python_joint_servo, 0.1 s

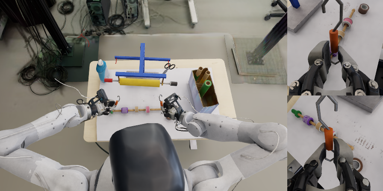R joints 52 -39 -84 -134 25 6 -15, 386 -125 166, 58 63 -52, 60 -76 -25, 12. L joints -13 -24 50 -111 17 -19 14, 404 146 162, 37 -83 -42, -89 -44 9, 12. Camera 8 -3 1213, 40 -1 -92, -2 -100 1
right.servo_j([0.916, -0.683, -1.465, -2.344, 0.429, 0.100, -0.255])
right.gripper.move(0.012)
left.servo_j([-0.230, -0.414, 0.873, -1.939, 0.296, -0.327, 0.253])
left.gripper.move(0.012)

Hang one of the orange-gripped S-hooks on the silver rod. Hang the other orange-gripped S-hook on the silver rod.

right.servo_j([0.916, -0.584, -1.552, -2.319, 0.204, 0.063, -0.453])
right.gripper.move(0.000)
left.servo_j([-0.141, -0.446, 0.831, -1.841, 0.382, -0.360, 0.510])
left.gripper.move(0.000)
